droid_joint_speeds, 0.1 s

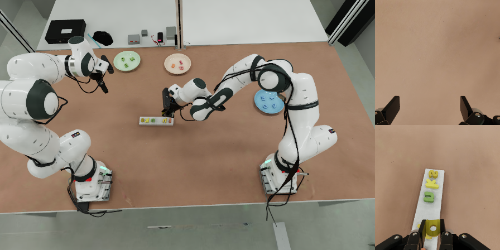R joints 19 48 39 -112 -28 179 -26, 338 123 82, -1 61 -79, 100 7 5, 25. L joints 39 -7 -46 -140 -6 135 56, 470 476 185, 0 0 -100, -86 -51 0, 89. Camera -311 2 1197, 45 -2 -89, -4 -100 0

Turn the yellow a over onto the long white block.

[0.22, 0.02, -0.19, 0.00, 0.09, 0.37, 0.14, 1.00, 0.00, 0.00, 0.00, 0.00, 0.00, 0.00, 0.00, 0.00]
